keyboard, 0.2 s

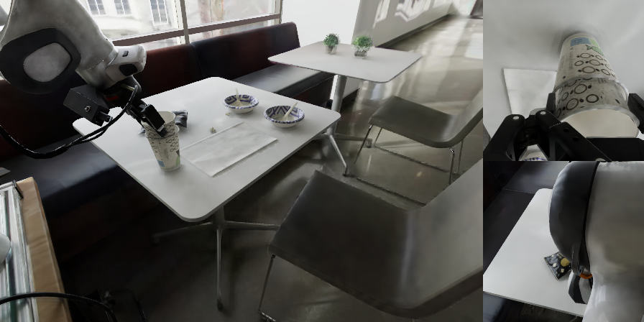R -228 315 595, 27 91 31, -76 0 65, 75. Camera 442, -1 57 82, 100 1 0

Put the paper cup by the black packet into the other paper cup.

> x1
